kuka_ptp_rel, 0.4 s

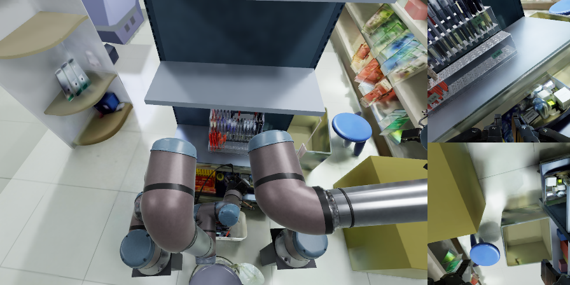R joints 0 -115 102 -89 -65 -63, 243 -661 432, 43 -21 -88, 42 91 -1, 87. L joints -2 -66 146 -189 -40 -215, 322 -95 41, 76 -23 -61, -55 -73 -41, 16. Camera -102 23 998, 57 -1 -82, -4 -100 -2

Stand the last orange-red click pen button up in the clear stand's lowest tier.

R: GRIP(87.5)
L: PTP_REL {A1 1.66, A2 6.49, A3 -3.16, A4 -1.02, A5 -7.42, A6 21.58}
L: GRIP(15.3)
